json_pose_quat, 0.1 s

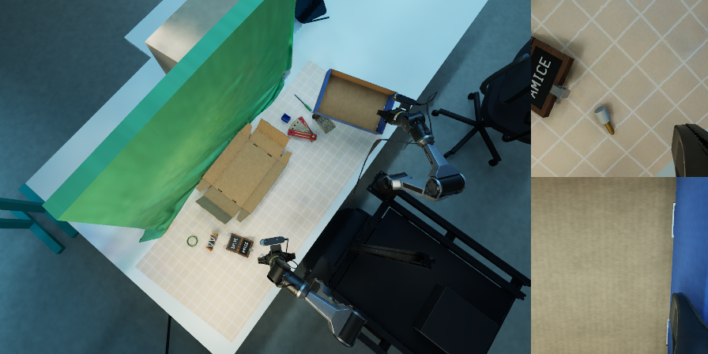R 210 -497 178, 31 -40 -86, -91 -39 -14, 8. L 226 280 143, 14 -14 -98, -69 -73 1, 0. Camera 319 238 1218, 13 -16 -98, -78 -63 0
{"right": {"position": [0.210, -0.497, 0.178], "rotation": [0.081, 0.795, -0.548, 0.249], "gripper": 0.008}, "left": {"position": [0.226, 0.280, 0.143], "rotation": [0.042, 0.925, -0.368, 0.091], "gripper": 0.000}}

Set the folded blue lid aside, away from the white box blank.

{"right": {"position": [0.204, -0.535, 0.182], "rotation": [0.089, 0.767, -0.588, 0.241], "gripper": 0.000}}
